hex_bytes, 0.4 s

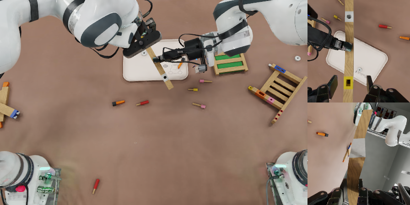R -7 811 477, -97 15 -21, -5 -91 -42, 22. L -63 729 499, 15 97 21, -87 22 -43, 53. Camera 1034, -2 94 35, 100 2 0

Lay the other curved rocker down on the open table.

80480580A800800800FFB808801803800800800601
